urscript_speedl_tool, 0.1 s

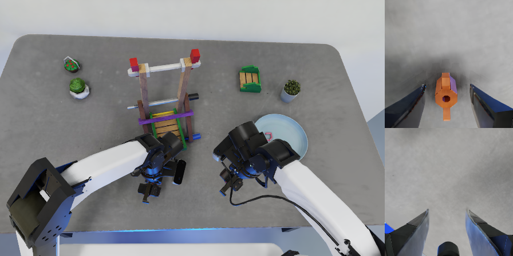R 170 709 250, -10 98 18, 69 -6 72, 37. L -56 817 253, -1 100 -1, -20 -1 -98, 47. Camera 842, 7 88 48, 100 -8 0

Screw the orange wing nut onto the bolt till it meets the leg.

speedl(in_tool([0.000, 0.000, 0.000, 0.00, 0.00, 0.00]), a=5) # right
rq_move(145) # right
speedl(in_tool([0.000, 0.000, -0.003, 0.00, -0.04, 0.03]), a=5) # left
rq_move(132) # left
